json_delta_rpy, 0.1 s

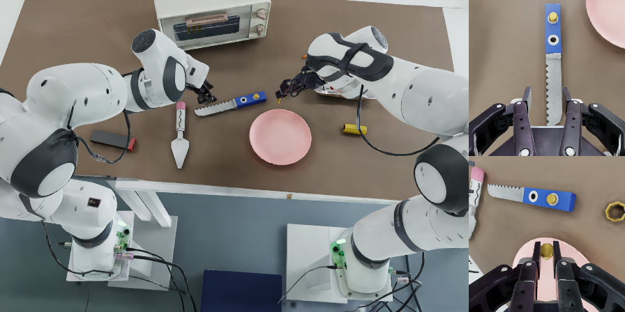R 416 -123 101, -1 59 -80, 45 -72 -54, 15. L 414 96 81, 16 -42 -89, -94 -34 -1, 43. Camera -223 -1 1111, 38 1 -92, 7 -100 2

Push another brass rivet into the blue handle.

{"right": {"position": {"x": 1.8, "y": 9.1, "z": 0.4}, "rotation": {"roll": 0.9, "pitch": -3.3, "yaw": 2.1}, "grip": 0.00}, "left": {"grip": 0.50}}
